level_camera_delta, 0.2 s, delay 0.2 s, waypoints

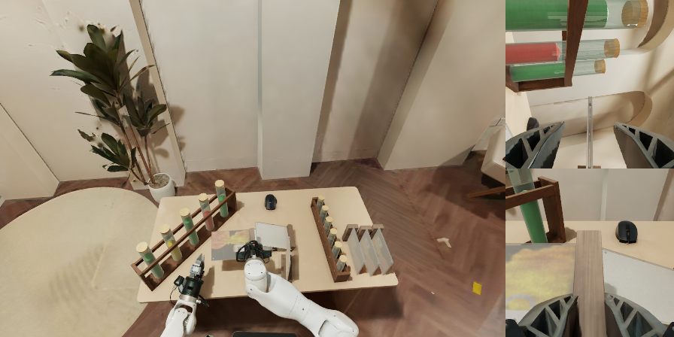R -21 1068 600, -5 50 87, 100 1 6, 23. L -239 1097 545, 25 -24 94, 2 -97 -25, 39. Camera 1243, -1 71 71, 100 2 0

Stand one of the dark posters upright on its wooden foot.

R500500500499499499477 L550494523500500500494
